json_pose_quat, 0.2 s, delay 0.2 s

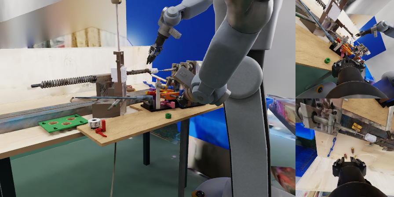R 544 -306 180, 51 -4 -86, 9 100 1, 29. L 218 57 79, 53 -77 -36, -40 -59 70, 15. Camera -71 926 307, 44 -86 -25, -89 -45 0
{"right": {"position": [0.544, -0.306, 0.180], "rotation": [0.263, 0.046, 0.964, -0.007], "gripper": 0.029}, "left": {"position": [0.218, 0.057, 0.079], "rotation": [0.449, 0.822, -0.052, 0.348], "gripper": 0.015}}

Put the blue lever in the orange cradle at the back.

{"right": {"position": [0.574, -0.351, 0.162], "rotation": [0.264, 0.112, 0.958, -0.010]}, "left": {"rotation": [0.449, 0.821, -0.052, 0.348], "gripper": 0.000}}
